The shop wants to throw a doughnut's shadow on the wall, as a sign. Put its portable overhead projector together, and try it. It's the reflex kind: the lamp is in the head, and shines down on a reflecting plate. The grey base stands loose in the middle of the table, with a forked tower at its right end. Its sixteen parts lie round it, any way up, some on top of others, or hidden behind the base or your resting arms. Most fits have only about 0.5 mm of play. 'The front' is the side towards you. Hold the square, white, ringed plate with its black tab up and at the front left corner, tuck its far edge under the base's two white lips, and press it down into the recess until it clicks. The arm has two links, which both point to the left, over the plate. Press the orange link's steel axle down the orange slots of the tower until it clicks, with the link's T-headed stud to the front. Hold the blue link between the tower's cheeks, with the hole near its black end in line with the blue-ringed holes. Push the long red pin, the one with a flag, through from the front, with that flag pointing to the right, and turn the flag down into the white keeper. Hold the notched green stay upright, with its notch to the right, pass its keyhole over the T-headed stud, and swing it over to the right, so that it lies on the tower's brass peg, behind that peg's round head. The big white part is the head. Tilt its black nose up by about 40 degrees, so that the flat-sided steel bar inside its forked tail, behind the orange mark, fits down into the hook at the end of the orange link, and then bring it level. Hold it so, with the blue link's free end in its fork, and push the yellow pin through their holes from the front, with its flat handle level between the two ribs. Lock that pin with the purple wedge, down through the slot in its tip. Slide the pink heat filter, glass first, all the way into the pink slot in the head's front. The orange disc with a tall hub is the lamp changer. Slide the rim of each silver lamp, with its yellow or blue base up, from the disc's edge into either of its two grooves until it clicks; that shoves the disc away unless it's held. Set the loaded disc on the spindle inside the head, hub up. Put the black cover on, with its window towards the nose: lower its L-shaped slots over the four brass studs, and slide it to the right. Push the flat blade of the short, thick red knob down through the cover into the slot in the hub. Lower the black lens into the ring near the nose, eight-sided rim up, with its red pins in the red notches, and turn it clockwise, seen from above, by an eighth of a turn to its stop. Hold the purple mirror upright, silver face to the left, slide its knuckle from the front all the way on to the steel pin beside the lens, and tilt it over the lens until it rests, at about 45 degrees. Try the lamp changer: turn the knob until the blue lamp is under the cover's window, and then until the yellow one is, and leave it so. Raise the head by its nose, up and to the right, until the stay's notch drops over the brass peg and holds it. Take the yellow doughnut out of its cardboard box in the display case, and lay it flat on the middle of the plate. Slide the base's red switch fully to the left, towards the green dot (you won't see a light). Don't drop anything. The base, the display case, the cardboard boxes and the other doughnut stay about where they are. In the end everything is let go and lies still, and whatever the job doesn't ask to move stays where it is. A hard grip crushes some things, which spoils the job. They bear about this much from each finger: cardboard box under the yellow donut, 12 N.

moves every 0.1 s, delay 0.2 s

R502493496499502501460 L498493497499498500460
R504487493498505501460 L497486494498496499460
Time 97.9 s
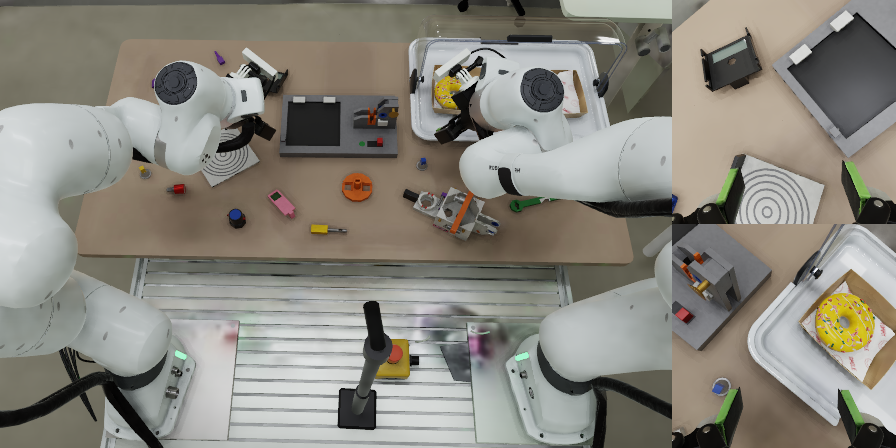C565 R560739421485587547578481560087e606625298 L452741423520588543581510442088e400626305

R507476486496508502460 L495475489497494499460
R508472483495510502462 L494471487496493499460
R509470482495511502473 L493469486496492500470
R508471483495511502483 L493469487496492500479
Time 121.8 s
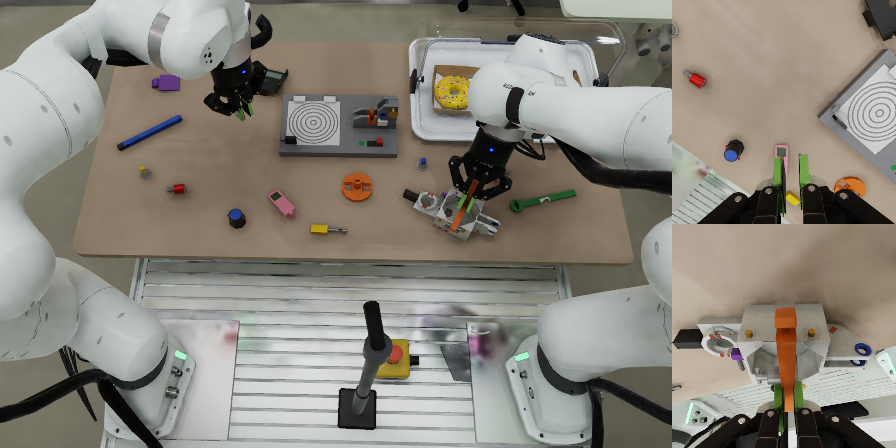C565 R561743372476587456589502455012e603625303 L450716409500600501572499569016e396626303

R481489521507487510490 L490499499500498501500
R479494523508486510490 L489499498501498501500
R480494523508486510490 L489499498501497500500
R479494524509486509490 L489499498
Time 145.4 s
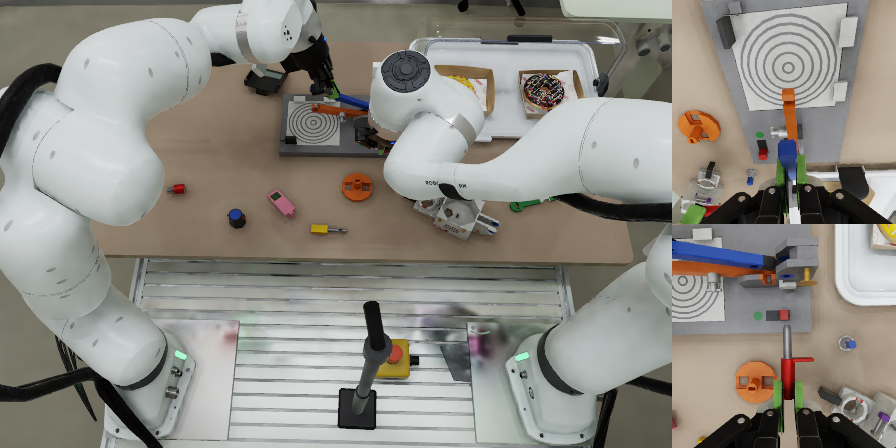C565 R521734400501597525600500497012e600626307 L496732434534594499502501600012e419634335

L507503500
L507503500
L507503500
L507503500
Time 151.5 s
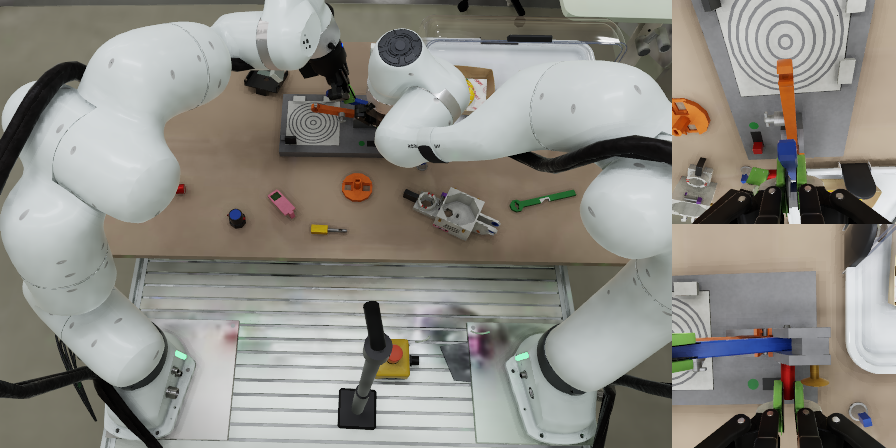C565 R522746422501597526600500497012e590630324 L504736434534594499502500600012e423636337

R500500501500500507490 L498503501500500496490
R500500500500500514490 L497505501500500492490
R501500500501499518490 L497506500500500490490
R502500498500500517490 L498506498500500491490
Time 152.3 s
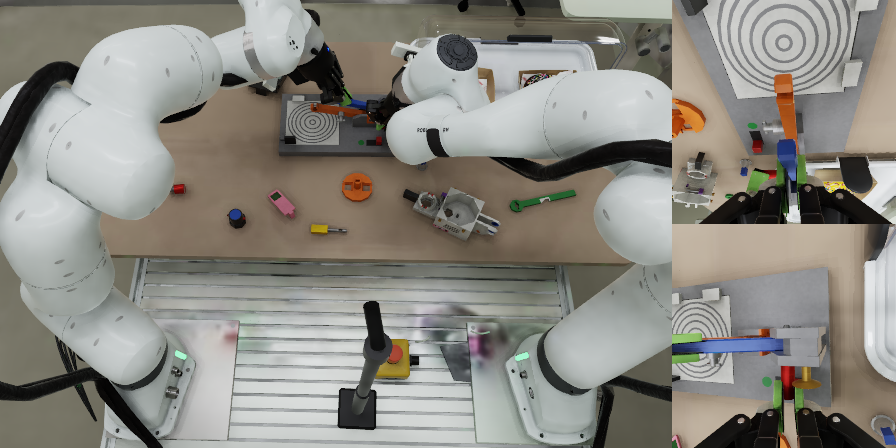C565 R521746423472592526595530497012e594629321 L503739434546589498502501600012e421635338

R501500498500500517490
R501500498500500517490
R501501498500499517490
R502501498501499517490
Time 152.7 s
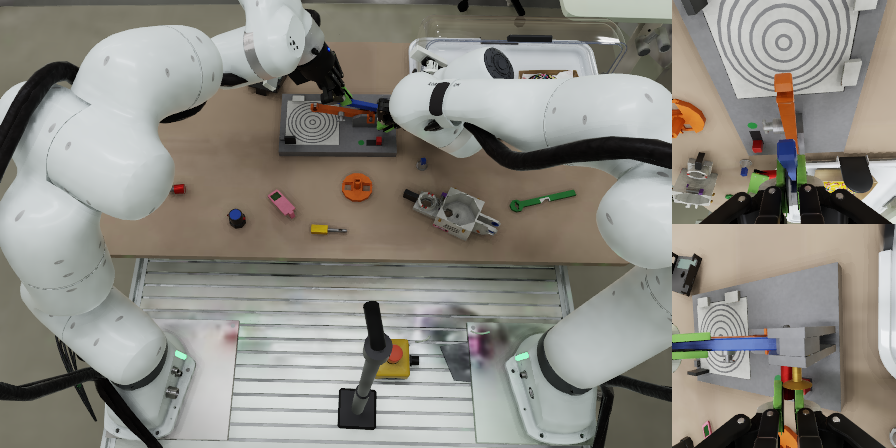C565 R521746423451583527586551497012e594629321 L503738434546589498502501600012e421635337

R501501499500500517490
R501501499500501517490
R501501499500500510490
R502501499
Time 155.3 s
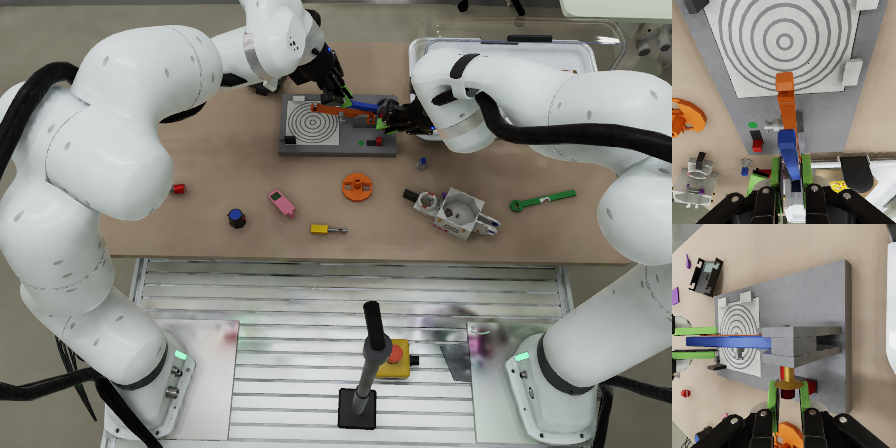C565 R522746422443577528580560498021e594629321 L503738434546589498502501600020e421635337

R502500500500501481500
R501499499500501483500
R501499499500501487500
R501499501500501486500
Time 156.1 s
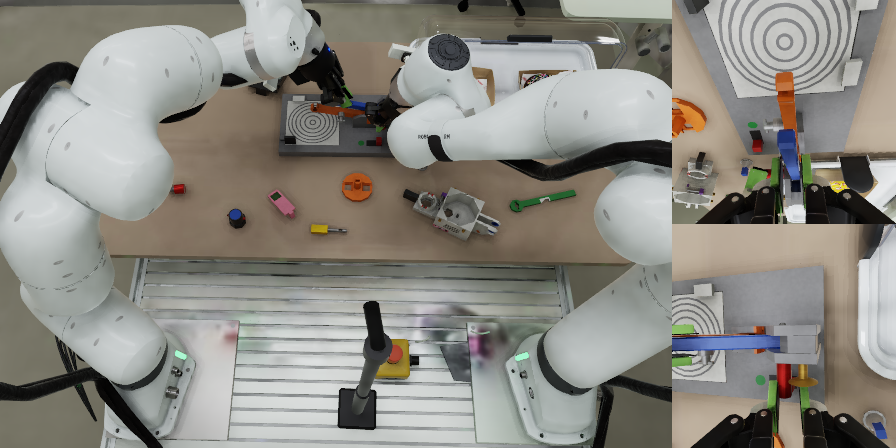C565 R523747422486596526599515498021e593629322 L503738434546589498502501600020e421635337

R499499502
hold
hold
hold
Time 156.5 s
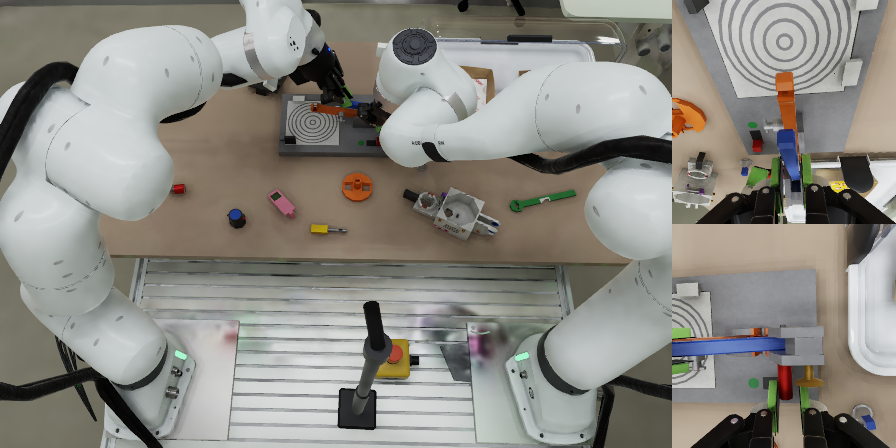C565 R523746422495597525600506497021e591630324 L503738434546589498502501600020e421635337

hold
hold
hold
R500500500501500500479
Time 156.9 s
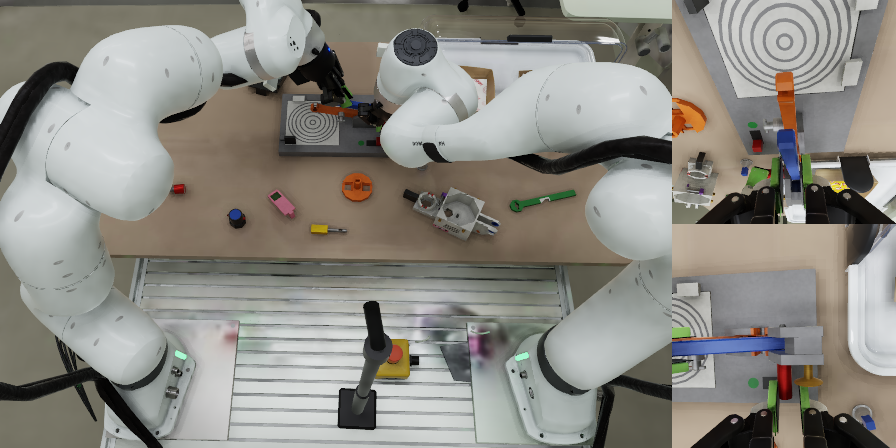C565 R523746422495597525600506497021e592630323 L503738434546589498502501600020e421635337

R500499500500500500479
R500500500500500499482
R502500500500500499487
R502500500500500499488
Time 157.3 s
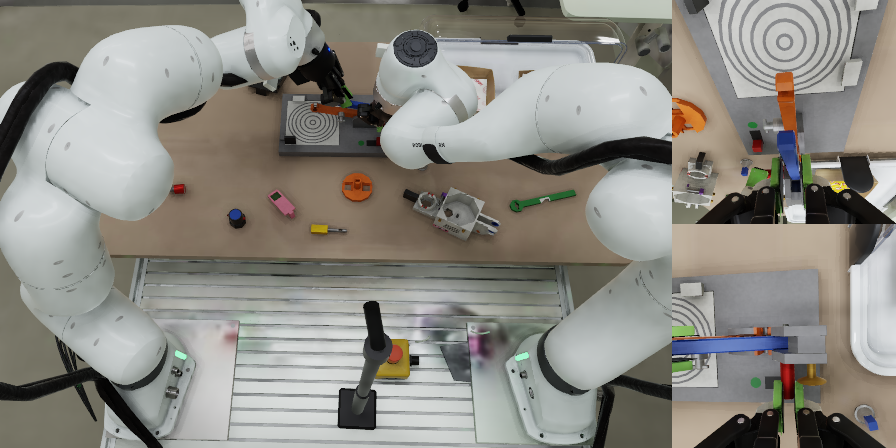C565 R522746422494596526600507497012e592630323 L503738434546589498502501600020e421635337

R502500500500500500488
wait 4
R501500500500500506490
R500501500500500513490
R500501500500499517490
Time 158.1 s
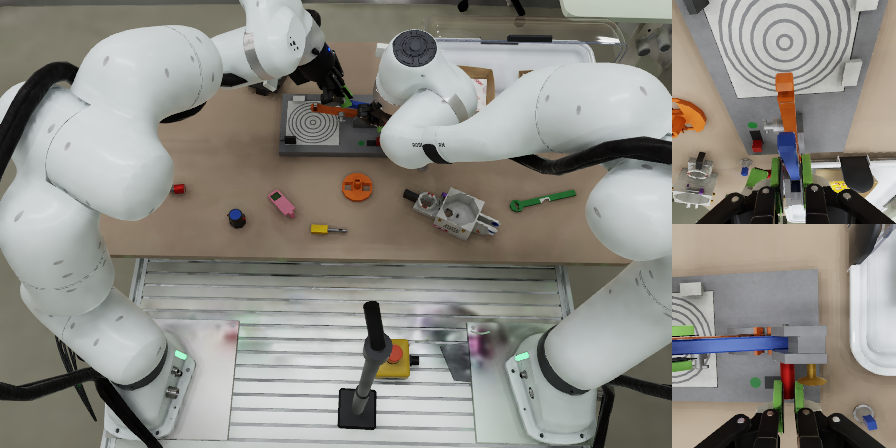C565 R522746422494596526600507497012e592630323 L503738434546589498502501600020e421635337

R500501500500499516490
R500500500499500516490
R500500500500500516490
R500500500500499516490
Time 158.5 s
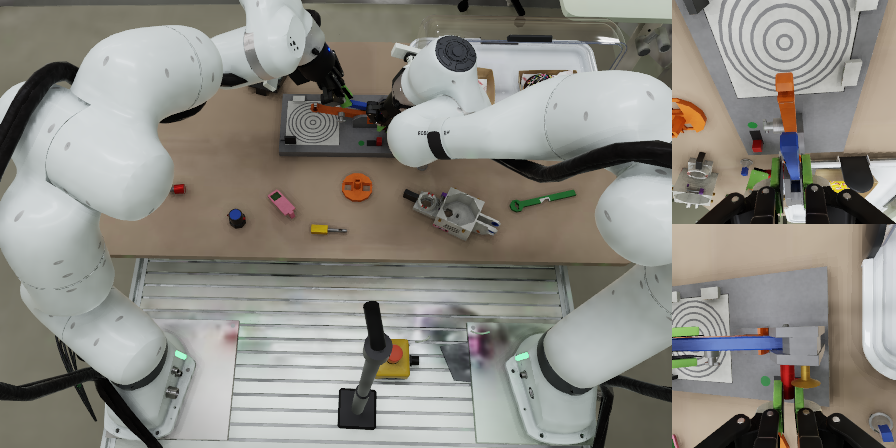C565 R522746422473593526596528497012e594629321 L503738434546589498502501600020e421635337

R500500500501500516490
R500500500500500516490
R501500500501500516490
R500500500500499516490
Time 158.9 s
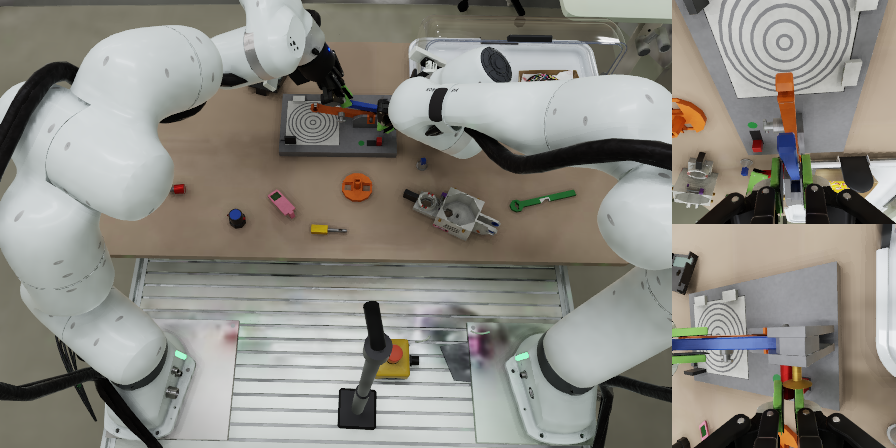C565 R522746422451583527586551496012e594629320 L503738434546589498502501600020e421635337

R500500501501500516490
R500500501501500516490
R500501501501500516490
R500501501501500510490
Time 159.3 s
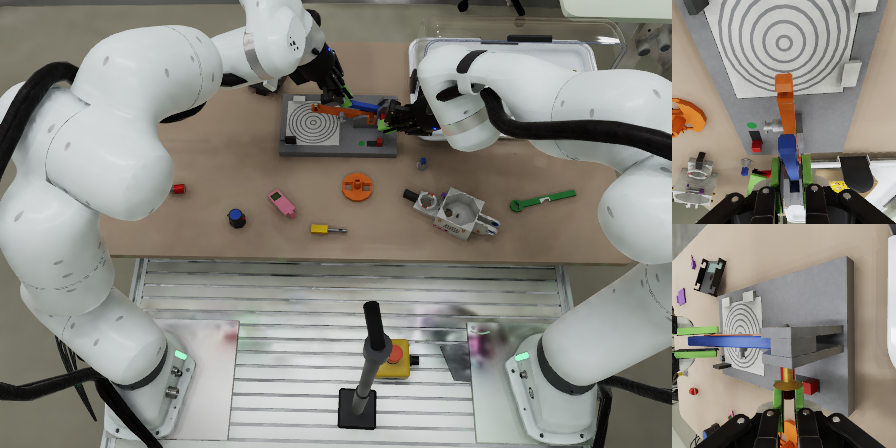C565 R522746422435571527574568497012e595629321 L503738434546589498502501600020e421635337

hold
hold
hold
R500500501500500499514
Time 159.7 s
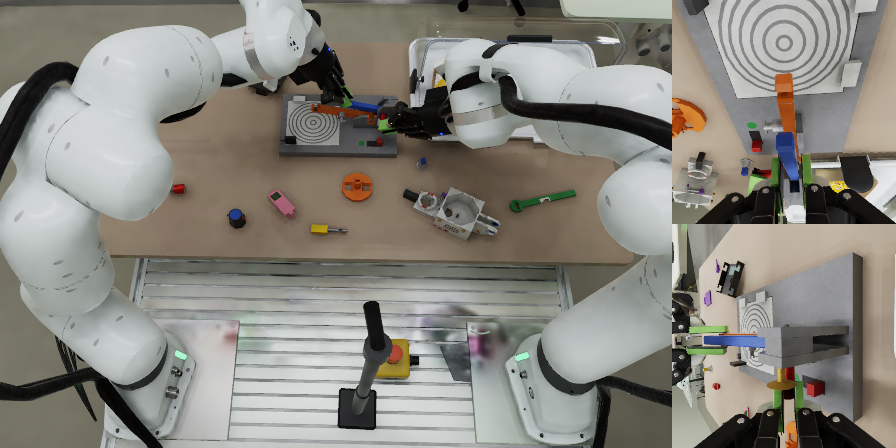C565 R522746422427563527565576498012e596629322 L503738434546589498502501600020e421635337

R501500501500500499509
R501500501500500499509
hold
hold
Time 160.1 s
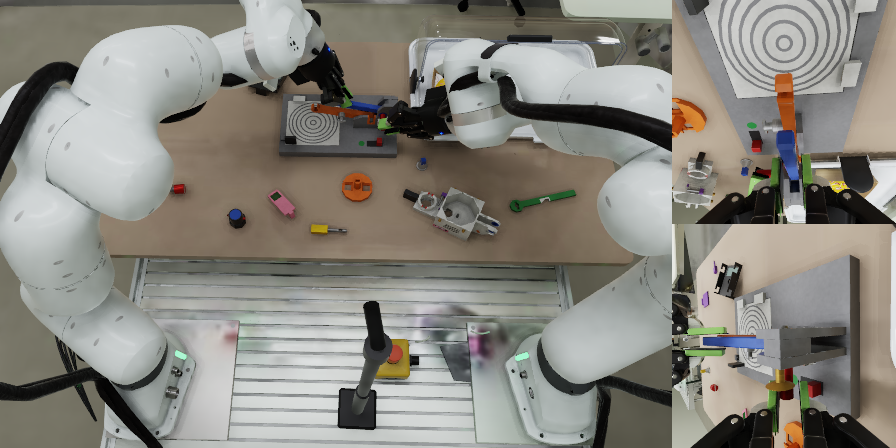C565 R522746422428564528566575498022e596629322 L503738434546589498502501600020e421635337

hold
hold
R505495498500500500515 L496493500
R511490496500500500515 L492486500
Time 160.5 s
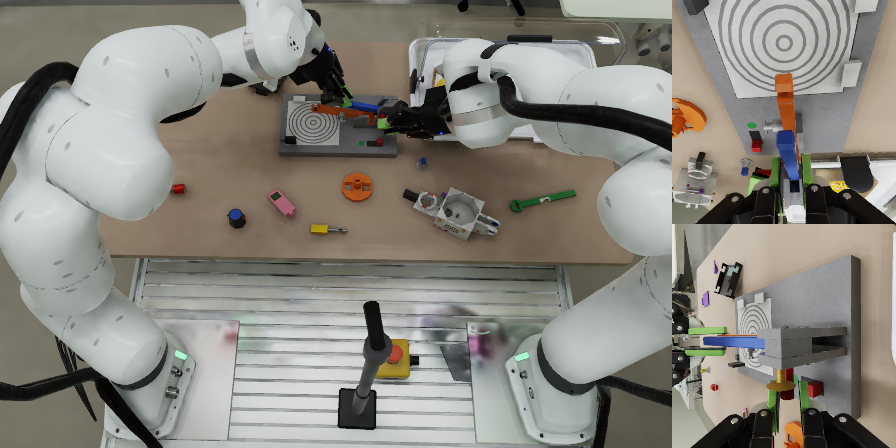C565 R522746422428564528566575498021e596629322 L503738434546589498502501600020e421635337

R522485491497502499512 L484478496501502500500
R529485488495503498500 L478477493502504501500
R532491485492505496500 L474482488503506501500
R532496484490507496500 L473487486504508501500
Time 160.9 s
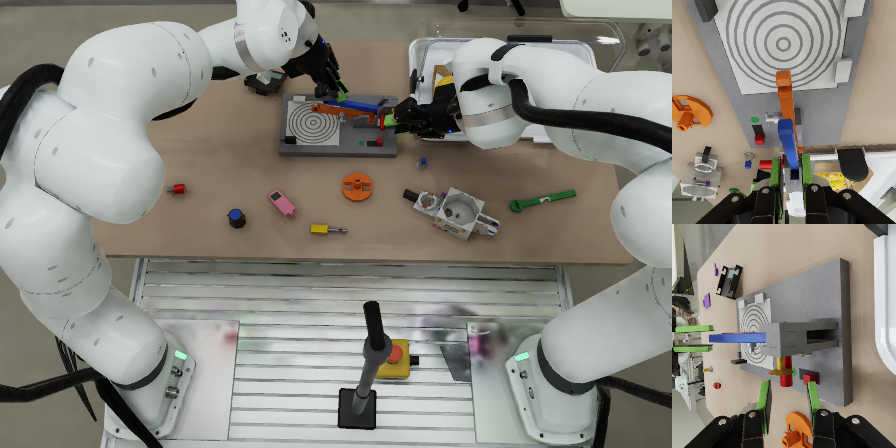C565 R528742420429565528566575495036e599627317 L499732434546589498504500600020e418633334

R533500483489507495500 L473491484505508501500
R533499484490507494500 L473491484505508501500
R533500484490508494500 L474492484504508501500
R532501484490508494500 L474493485504508501500
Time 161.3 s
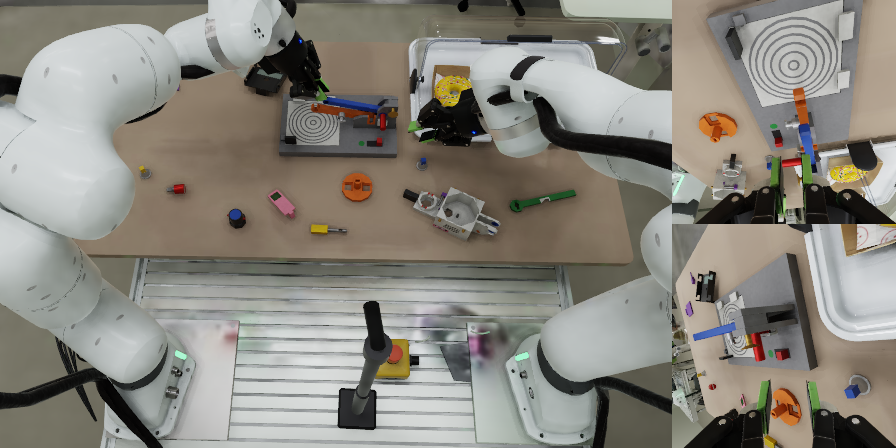C565 R542740413437574524569568475036e604625305 L487726428546589499517493598020e411629326

R533502484491508494500 L475494486504508501500
R533501484491508494500 L475493484504508501500
R533501483491509494500 L475493485504507501500
R532501483491509494500 L476494486504507501500
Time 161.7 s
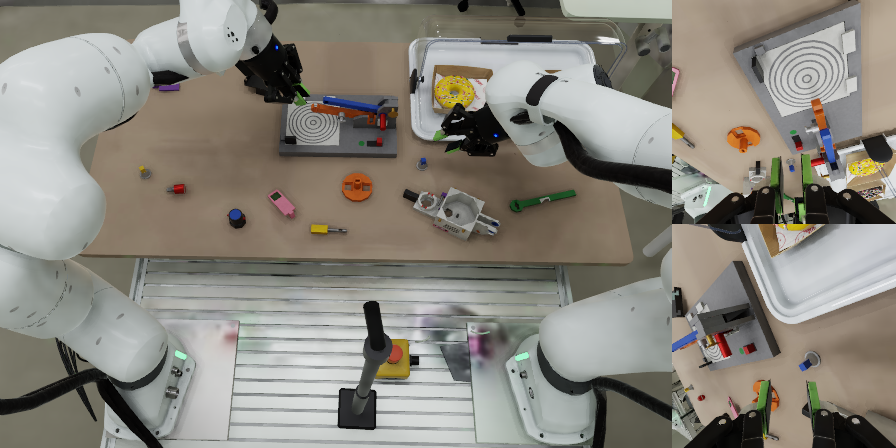C565 R554741407445581521570559460036e607625297 L478723423545589498527488595020e405627319

R533501484492509494500 L478495486503507501500
R532501484492509494500 L478495486503507501500
R533501484492509493500 L478494487503506501500
R532501484493509493500 L478494487503506501500
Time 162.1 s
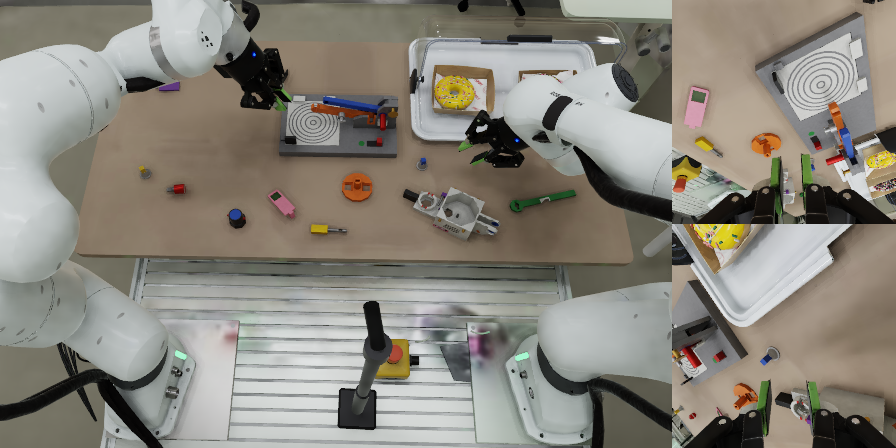C565 R569741400455588517567546442036e607627286 L468720417544590498539483591020e399626311

R532501484493510493500 L480495488503506501500
R532501484493510494500 L482496489504506501500
R533501484493510493500 L485497491504507501500
R533501485494510493500 L488498492504508501500
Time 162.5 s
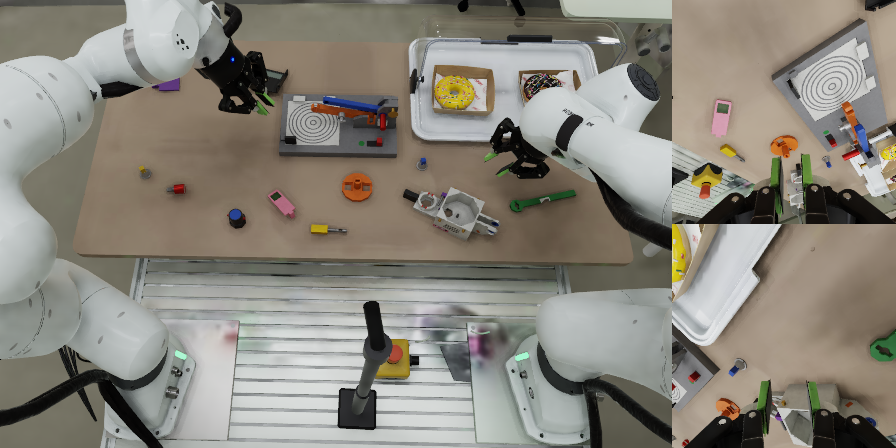C565 R582742393465593513561533428036e604629278 L460717413544590498547479586020e395626305

R532503484494510493500 L490499495504508501500
R528503485495509494500 L492499495504507501500
R519502490497506495500 L494499496502505500500
R514503493497506495500 L495499497502504500500
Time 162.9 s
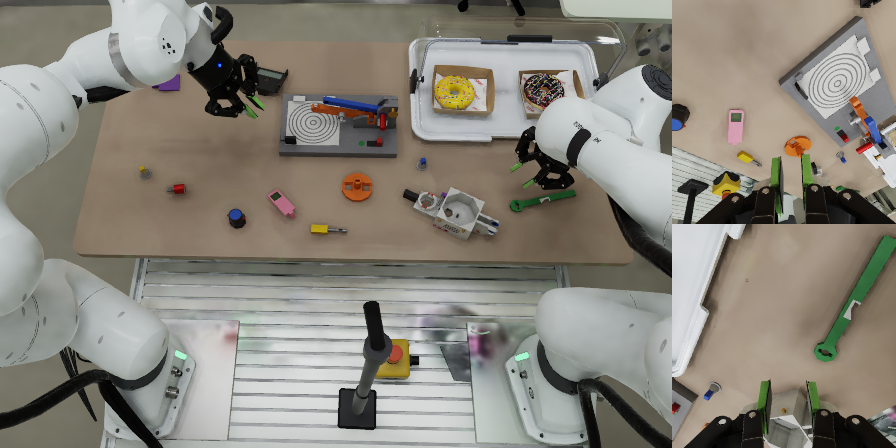C565 R595743387475597509552521417036e600631272 L456717411543590499556474579020e392626302

R514504493497507495500 L495500498502504501500
R516505493497507495500 L497499497502504501500
R509503495498505497500e488502498 L497500497502503501500
R504505497497507495500e486501503 L497500498502503501500
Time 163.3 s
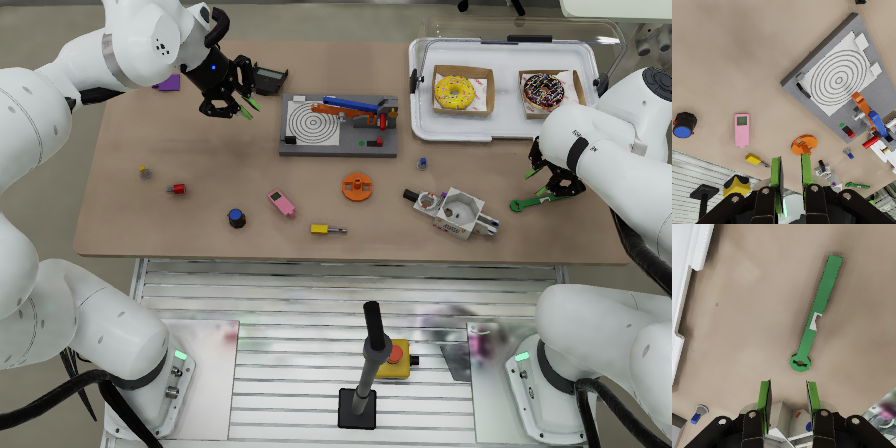C565 R601744384483598507545514412036e596632271 L455716410543590498561473575020e391626300

R503507498496510493500 L496500498502503501500
R502507499496509493500 L496499498502503500500
R502506501497509494500 L496500497501503500500
R502507501497509494500 L497500498501502501500
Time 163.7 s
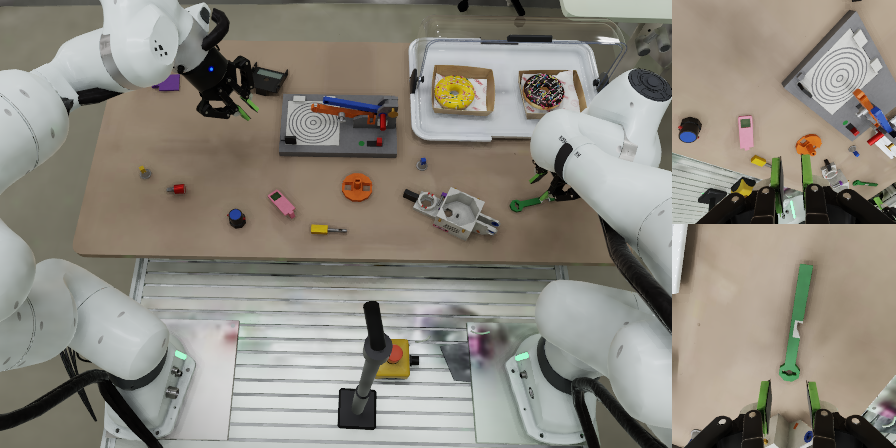C565 R602746383490599504536507407036e592632272 L454716410543590499564471572020e391626300

R501508501497509493500 L498500499501502501500
R500506501498506495500
R501502501500502498500
hold
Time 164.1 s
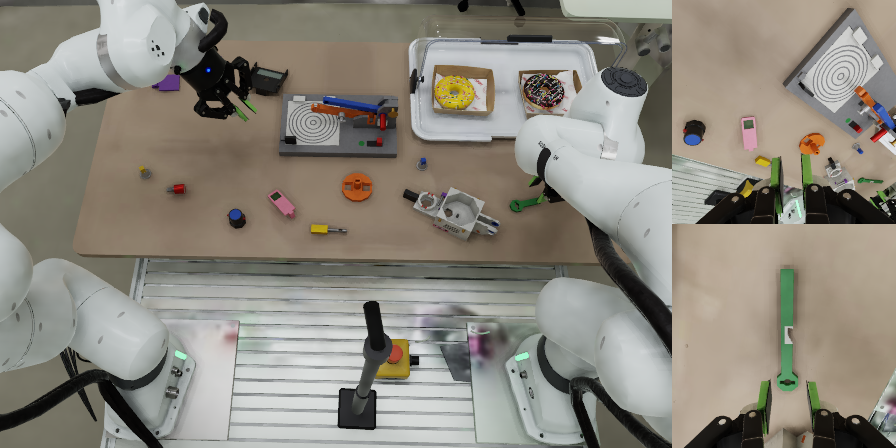C565 R602749383499600500524500403036e590631275 L453716409542591498566470569020e390626299

hold
hold
hold
hold
hold
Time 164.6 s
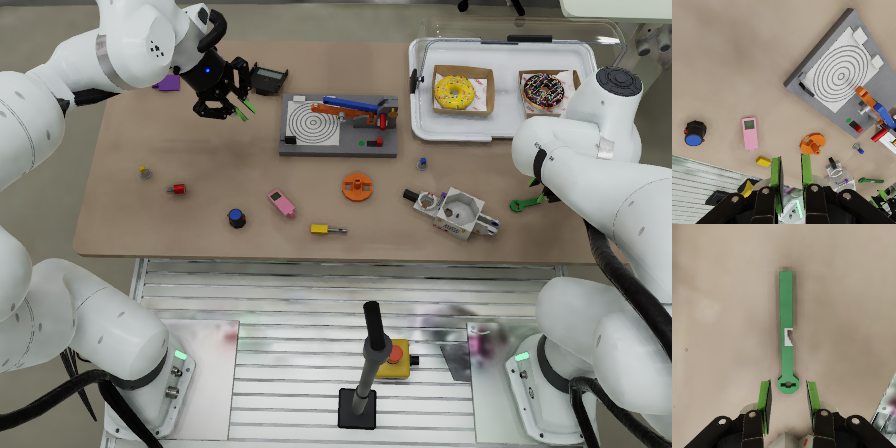C565 R602749383500600500523500403036e589631276 L453716409542591498566470569020e390626299

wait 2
R500511501
R500520501
R500524501
R500512502
R499507501
R499509501
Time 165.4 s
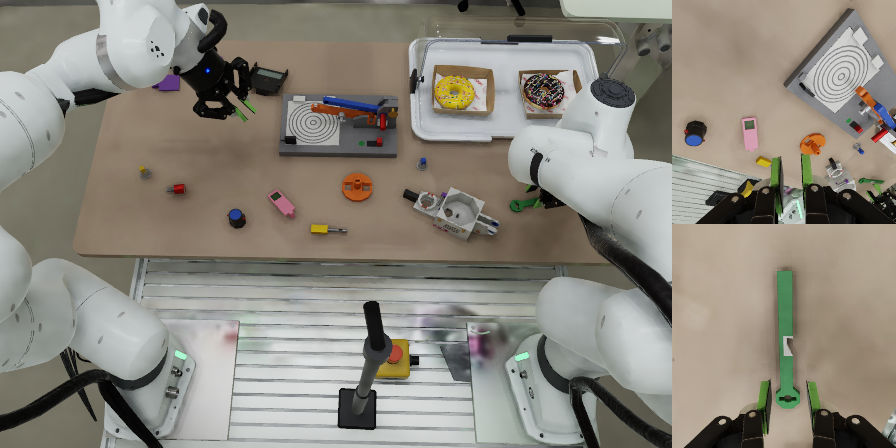C565 R603757383499600500523500403036e590629281 L453716409542591498566470569020e390626299

R499512500
R500510501
R500507501
R500507501
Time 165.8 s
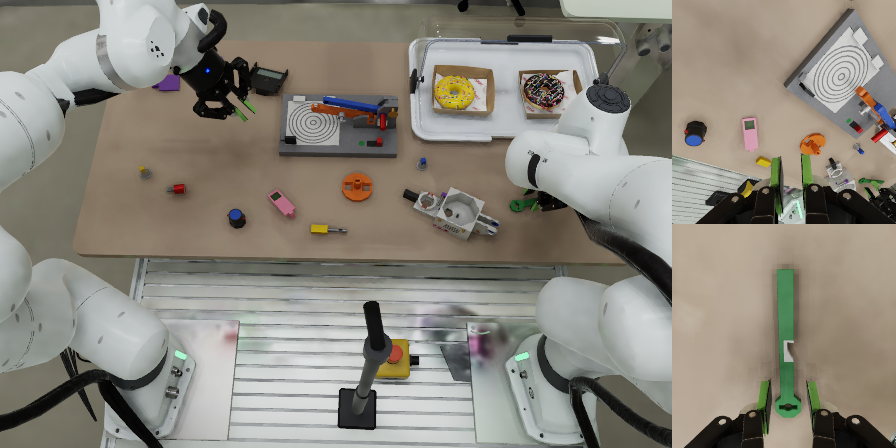C565 R603760383499600500524500403036e591629284 L453716409542591498566470569020e390626299

R500509501
R499507501
R499504500
hold
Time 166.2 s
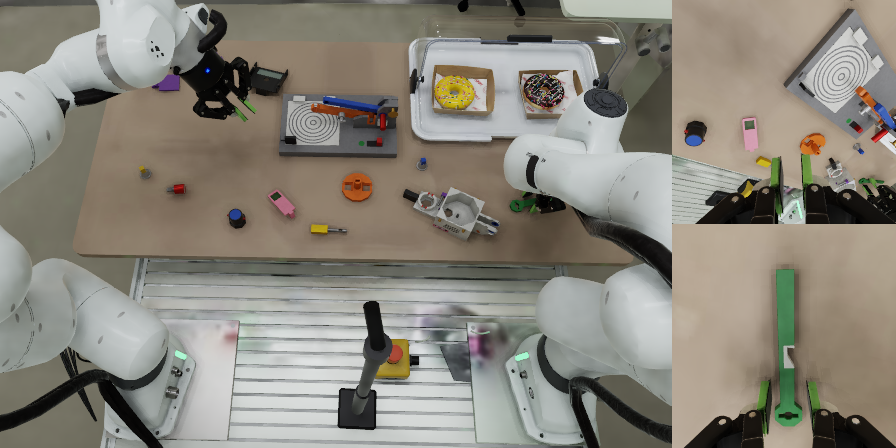C565 R603762383499600500524500403036e592628287 L453716409542591498566470569020e390626299

hold
hold
R500500501499500499464
R500500501499500499464
R500500500500500499467
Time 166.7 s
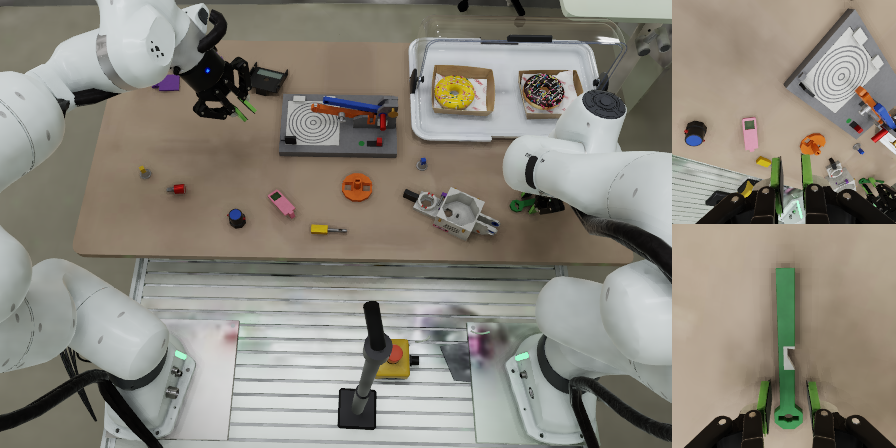C565 R603763383500600500524500403033e592628288 L453716409542591498566470569020e390626299

R500500500500500500478
R500500500500500500487
R500500500500500500487
R500500500500500500487
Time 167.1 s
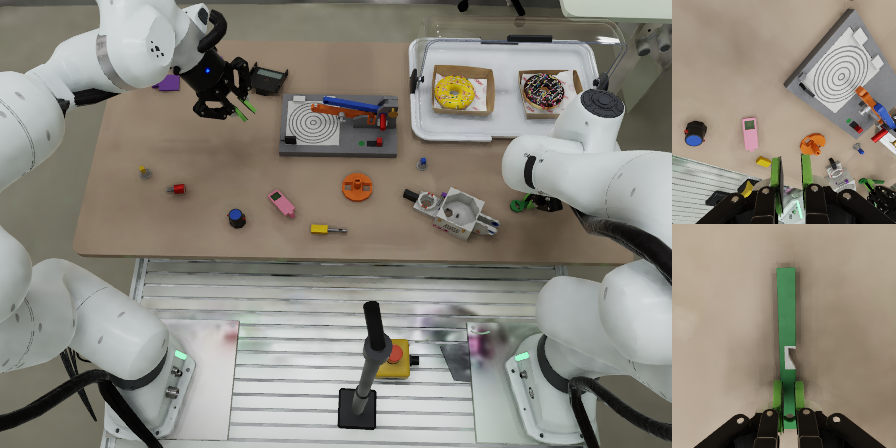C565 R603763383500600500524500403013e591628287 L453716409542591498566470569020e390626299

R500492500 L504499500499499499500
R500485500 L508497500498497498500
R495473500502497500490 L512495500497496497500
R491468500504494500490 L513495501496495496500
R486467500507491500490 L516495502494494495500
R484470500508490500490 L518494503494494495500
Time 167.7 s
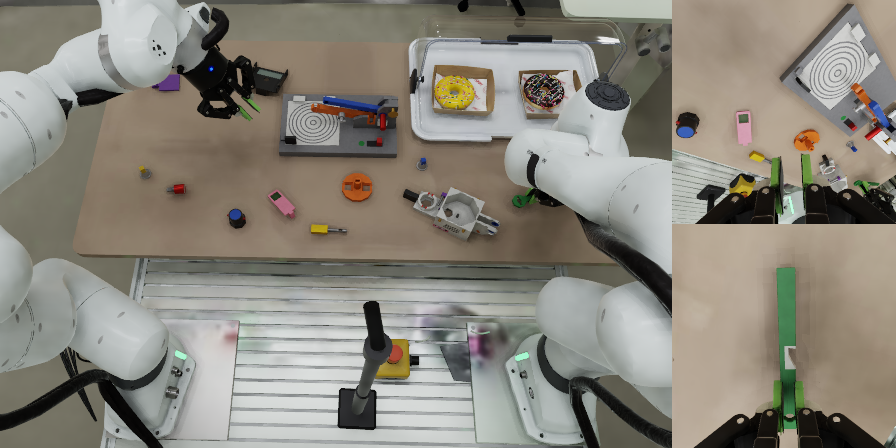C565 R601754384501600503528503404013e590631278 L456714409545589498561471574020e391626300

R482473501509491500490 L519492503493494495500
R481473501508491499490 L519492502493494495500
R479473501508490499490 L518493502493494495500
R478474501508490499490 L519493502494493495500
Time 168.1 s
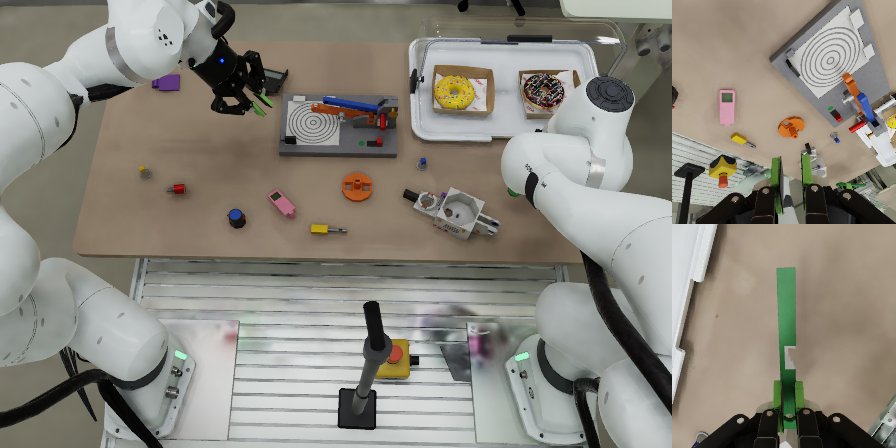C565 R594742385501599515541514410013e591637262 L463711409552585494551475582020e392626303

R476477502509491498490 L519492502493493495500
R474480502508491498490 L519492502493494496500
R470485502508491498490 L519493502493494496500
R469487503509491498490 L520493502493494495500
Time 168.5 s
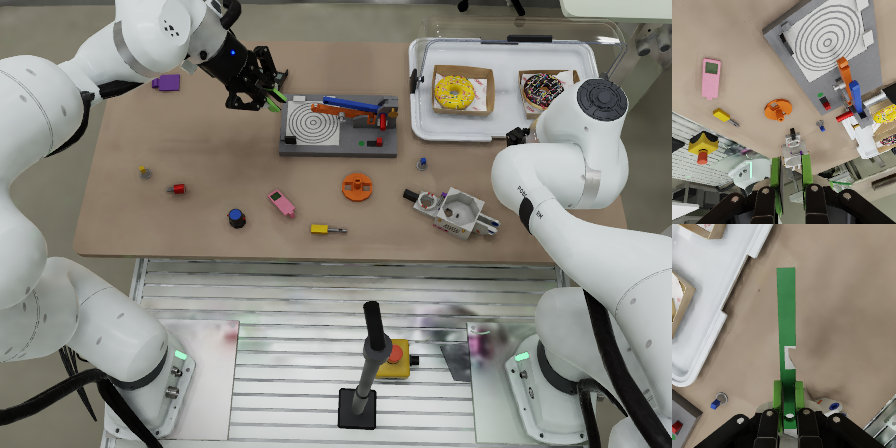C565 R585733386501597526553521418013e594642253 L470709409557582492542479588020e393626305

R468492504509491497490e500508490 L519493501493494495500
R468494503509491496490e498506493 L518493503492494496500
R467498504508491496490 L519492503492494496500
R466498504509491497490 L519492502492495495500
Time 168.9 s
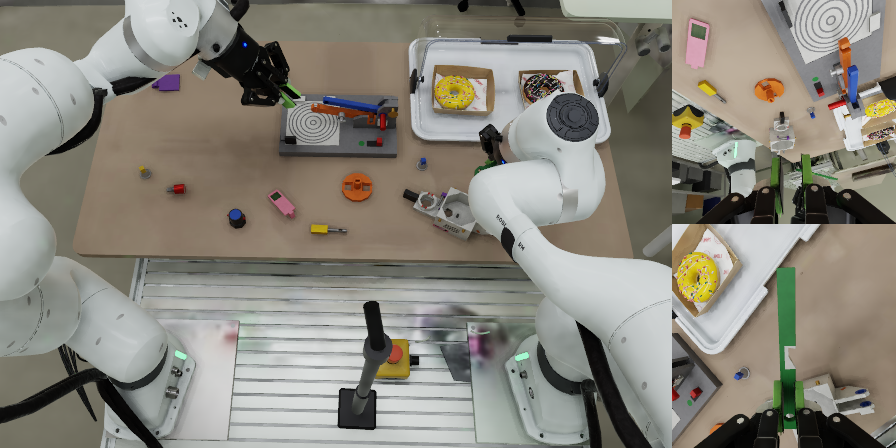C565 R572728388501593537565528429013e596645248 L477706410563577489533487593020e395626308

R465501504508492496490 L519493502492495495500
R466501505509492495490 L519493502492495496500
R466501505509492495490 L519493503492495496500
R468500505509493495490 L518492502492495496500
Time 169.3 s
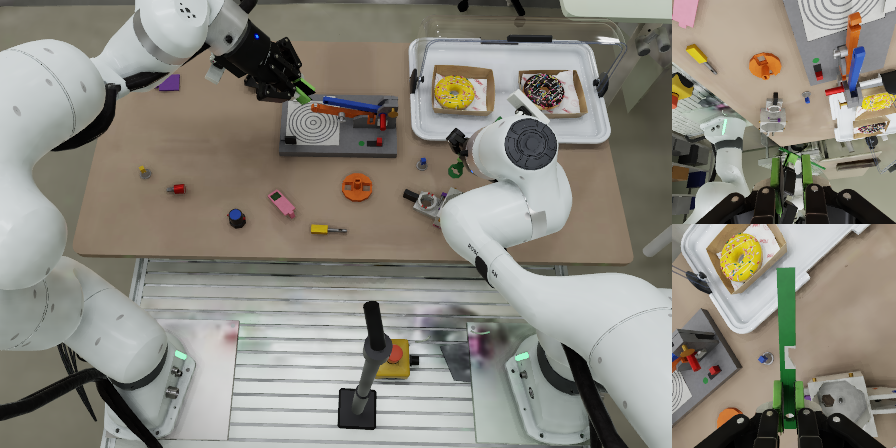C565 R556727389501587550577531444013e595645249 L485703410568571485523497597020e398626311

R468500505508493495490 L515494502492495496500
R466499506509493494490 L514494502492495496500
R467500506509493494490 L512495502492495496500
R468501506509493493490 L510495502492495496500
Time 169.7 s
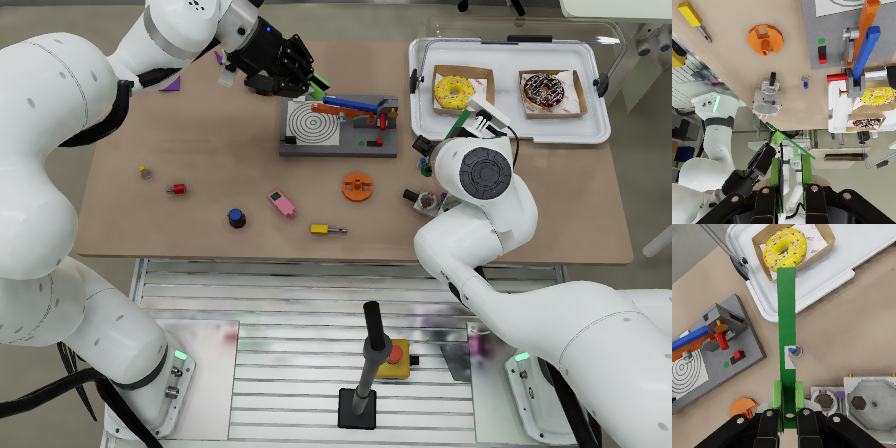C565 R542726391500580560585531458013e590645250 L492701410573566483516508598020e400626314

R467501505509493494490 L508497501491495496500
R466500506509493494490 L506497501491495495500
R467501506509494493490 L505498501491496496500
R470500505508495493490 L505497501492497496500
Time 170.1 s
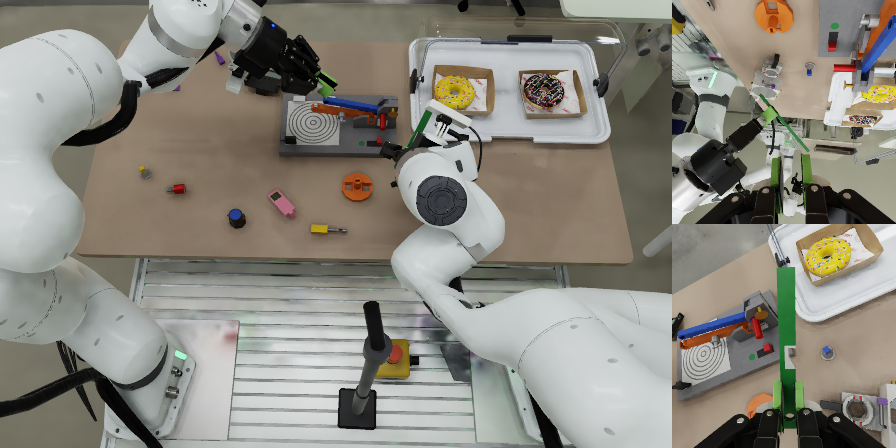C565 R528727393500572570592527472013e582647251 L495699410578560481509520598020e401626316

R481500504505497495490 L504498501495498498500
R485500503505497496490 L504498502495498498500
R486500503506496495490 L504498501495497498500
R484500503507496494490 L504498501495498497500
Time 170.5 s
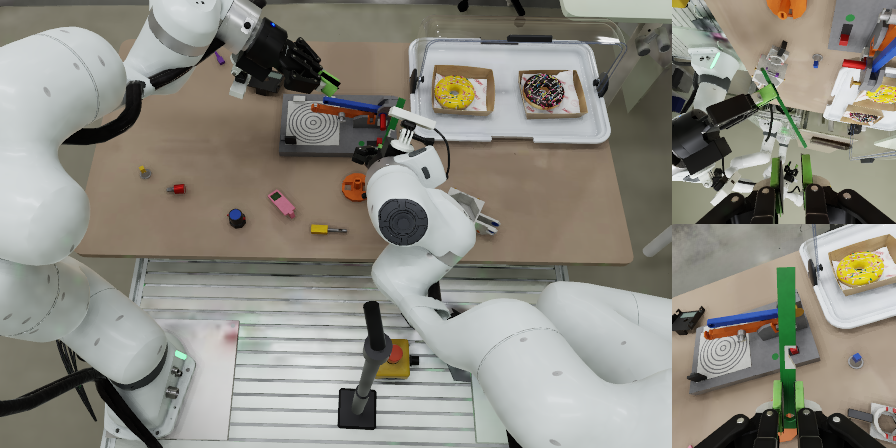C565 R519726395501566575596522480013e574652251 L496699410580556479505529596020e402627318

R491501503504498496490 L502499501497499498500
R493500503506497495490 L502499501495498498500
R493500503508495493490e488520490 L503498502494497498500
R493501503509495493490 L504498501494498497500
